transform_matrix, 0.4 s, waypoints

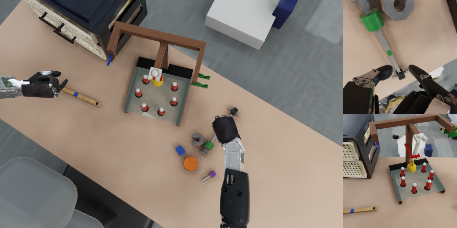R 473 -322 68, 45 9 -89, 49 81 33, 25, tips 23 25 160, 9 59 150, -2 34 79, -16 33 80, -26 24 71. L 417 233 94, 80 -32 -50, -37 -93 0, 25, tips -23 25 160, -10 59 148, 2 34 81, 17 32 80, 27 23 72. Camera 226 -231 1097, 21 8 -97, 39 -92 1
right matrix: -0.747 0.490 0.449 0.473 0.585 0.806 0.093 -0.322 -0.317 0.332 -0.889 0.068; gripper: 0.025; thumb: 0.023 0.025 0.160; index: 0.009 0.059 0.150; middle: -0.002 0.034 0.079; ring: -0.016 0.033 0.080; little: -0.026 0.024 0.071
left matrix: 0.469 -0.368 0.803 0.417 -0.182 -0.930 -0.320 0.233 0.864 0.004 -0.503 0.094; gripper: 0.025; thumb: -0.023 0.025 0.160; index: -0.010 0.059 0.148; middle: 0.002 0.034 0.081; ring: 0.017 0.032 0.080; little: 0.027 0.023 0.072

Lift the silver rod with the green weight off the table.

right matrix: -0.839 0.253 0.482 0.488 0.219 0.968 -0.125 -0.332 -0.498 0.001 -0.867 0.051; gripper: 0.024; thumb: 0.023 0.026 0.159
left matrix: 0.470 -0.364 0.804 0.417 -0.182 -0.931 -0.316 0.237 0.864 0.002 -0.504 0.093; gripper: 0.031; thumb: -0.023 0.026 0.160; index: -0.010 0.058 0.148
